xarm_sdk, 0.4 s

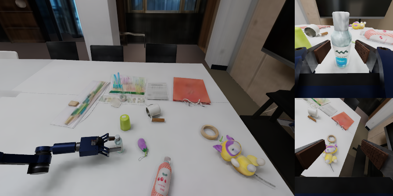R 333 -467 376, 78 -1 -63, 32 -86 41, 75. L 459 135 63, 22 -96 -20, -97 -22 1, 57. Base. Camera 19 2 688, 80 -2 -60, -3 -100 0
right.set_servo_cartesian([333.4, -466.9, 376.2, 147.0, -41.5, 43.6])
right.set_gripper_position(850)
left.set_servo_cartesian([458.7, 135.4, 63.2, 177.8, -78.5, -74.9])
left.set_gripper_position(643)
base.move(0.0, 0.0, 0.0)

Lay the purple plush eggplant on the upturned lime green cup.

right.set_servo_cartesian([333.5, -467.0, 376.4, 147.0, -41.5, 43.5])
left.set_servo_cartesian([459.9, 138.4, 64.0, 178.7, -78.4, -75.6])
left.set_gripper_position(682)
